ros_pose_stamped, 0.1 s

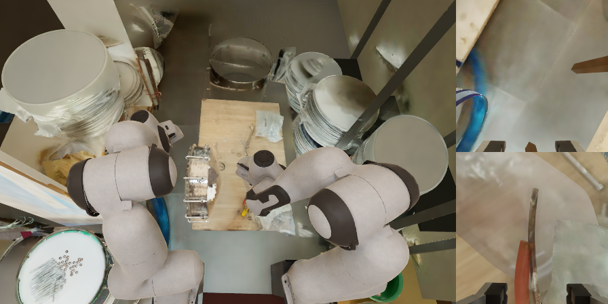R 349 -65 136, -1 -2 -100, -55 -84 2, 42. L 511 342 156, 7 -10 -99, 52 -85 13, 34. Camera -13 57 1205, 44 0 -90, 2 -100 0
right_pose: {position: {x: 0.3492, y: -0.0648, z: 0.1359}, orientation: {x: 0.958, y: -0.285, z: 0.000, w: 0.013}}
right_gripper: {position: 0.0418}
left_pose: {position: {x: 0.5111, y: 0.3420, z: 0.1564}, orientation: {x: 0.961, y: 0.270, z: 0.022, w: 0.059}}
left_gripper: {position: 0.0340}

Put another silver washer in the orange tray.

right_pose: {position: {x: 0.3477, y: -0.0555, z: 0.1308}, orientation: {x: 0.960, y: -0.278, z: 0.023, w: 0.015}}
right_gripper: {position: 0.0419}
left_pose: {position: {x: 0.5351, y: 0.2943, z: 0.1659}, orientation: {x: 0.982, y: 0.175, z: -0.033, w: 0.063}}
left_gripper: {position: 0.0351}
